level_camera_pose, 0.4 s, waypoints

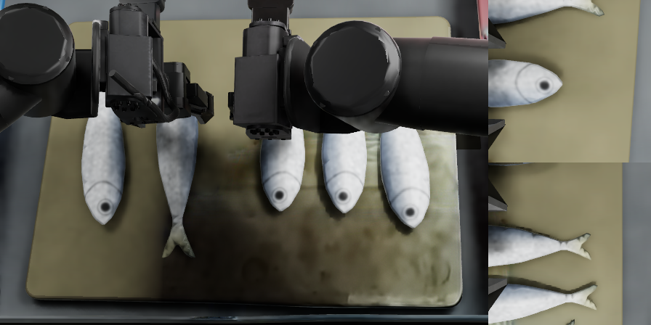R -32 735 296, 1 97 22, 100 0 -5, 68. L -172 763 310, 0 99 10, 100 0 3, 73. Camera 1624, -10 95 30, 99 10 0
R492684324501597522600500495068 L457691327500599510600500503073

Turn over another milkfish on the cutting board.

R492684324500598522600501495075 L457692328500599511600500503073
